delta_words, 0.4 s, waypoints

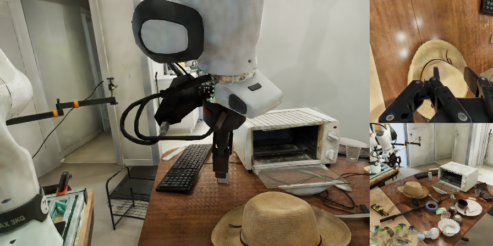R 57 223 444, -2 94 34, 22 -32 92, 45. Camera 489, -2 28 96, 100 8 0

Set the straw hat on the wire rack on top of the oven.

R right 25 down 58 near 43 tipaway 4 cw 8 tipright 5
